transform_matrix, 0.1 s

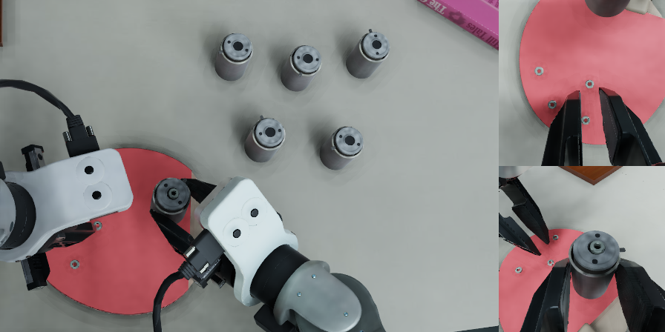R 278 -54 85, 63 65 -43, 71 -70 -2, 32. L 272 20 50, 12 -48 -87, -97 -25 1, 13. Camera 147 -3 733, 24 -17 -96, -6 -98 16
right matrix: 0.311 0.714 0.628 0.278 0.297 -0.700 0.649 -0.054 0.903 -0.016 -0.430 0.085; gripper: 0.032
left matrix: 0.220 -0.968 0.119 0.272 -0.840 -0.250 -0.481 0.020 0.496 0.006 -0.869 0.050; gripper: 0.013

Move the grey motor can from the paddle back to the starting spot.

right matrix: 0.317 0.635 0.705 0.289 0.253 -0.773 0.582 -0.081 0.914 -0.006 -0.406 0.104; gripper: 0.028
left matrix: 0.216 -0.969 0.121 0.273 -0.841 -0.247 -0.482 0.023 0.497 0.002 -0.868 0.044
